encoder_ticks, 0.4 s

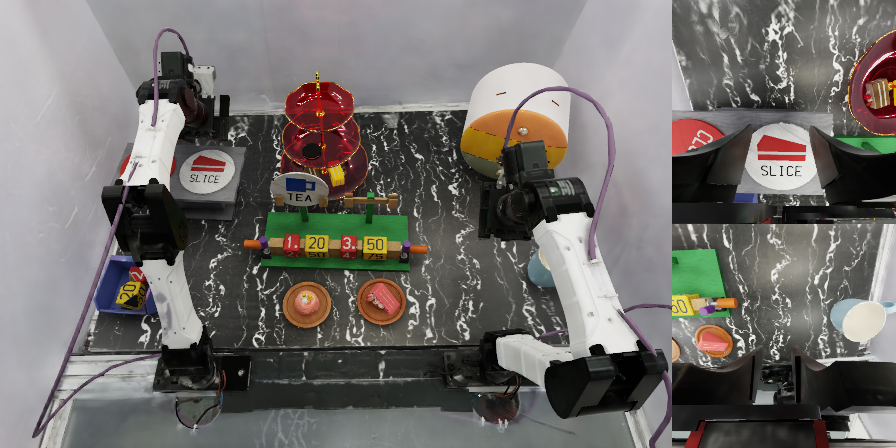R joints 6 64 70 -69 5 10, 219 -294 203, 45 -5 -89, -10 -99 0, 36. L joints 2 121 121 -57 3 4, 505 313 181, 56 -3 -83, -6 -100 -1, 71. Camera -189 3 940, 51 1 -86, -1 -100 -2
2116,2777,2842,1260,2104,2161,36,2075,3424,3427,1402,2081,2098,71

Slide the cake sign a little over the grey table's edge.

2116,2777,2842,1260,2104,2161,36,2076,3455,3413,1400,2083,2098,72
